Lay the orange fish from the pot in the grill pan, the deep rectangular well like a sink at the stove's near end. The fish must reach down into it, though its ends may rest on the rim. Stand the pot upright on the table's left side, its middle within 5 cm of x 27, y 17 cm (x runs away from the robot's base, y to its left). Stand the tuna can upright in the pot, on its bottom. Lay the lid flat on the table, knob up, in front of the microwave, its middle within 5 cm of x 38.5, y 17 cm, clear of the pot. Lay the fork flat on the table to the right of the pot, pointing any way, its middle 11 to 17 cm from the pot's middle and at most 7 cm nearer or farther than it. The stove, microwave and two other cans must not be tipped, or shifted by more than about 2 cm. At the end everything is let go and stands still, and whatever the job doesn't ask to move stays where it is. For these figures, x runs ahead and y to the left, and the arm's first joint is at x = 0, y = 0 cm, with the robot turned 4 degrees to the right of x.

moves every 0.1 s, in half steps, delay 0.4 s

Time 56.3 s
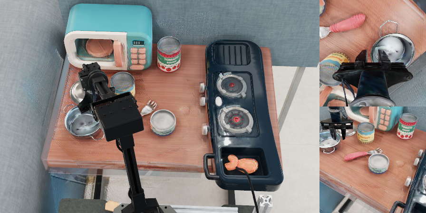C556 R466760419502600497415500447022

R574492489504510502500
R564492491504510500500
R552492491503510499500
R542494493502506501500
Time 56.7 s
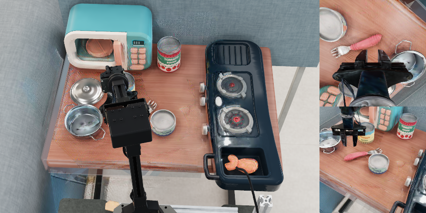C556 R480759415502600495412499452022

R529494497
R524498497502504501500
R520500497502504501500
R518502496
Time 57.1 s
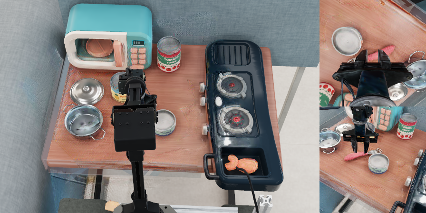C556 R491759413502600496410500456022

R517502498502504501500
R517502498
R517504498502504501500
R515504497
